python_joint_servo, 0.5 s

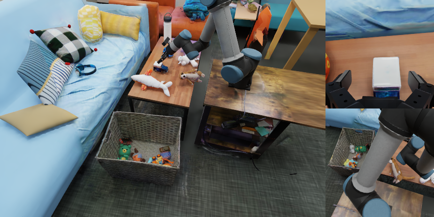R joints -211 -55 130 -200 -70 -21, 591 -103 115, 63 2 -77, -5 -100 -6, 85. Camera 246 1010 880, 18 -63 -76, -96 -28 0
arm.servo_j([-3.687, -0.958, 2.271, -3.486, -1.220, -0.365])
arm.gripper.move(0.085)

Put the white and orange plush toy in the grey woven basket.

arm.servo_j([-3.541, -1.173, 2.201, -3.030, -1.400, -0.228])
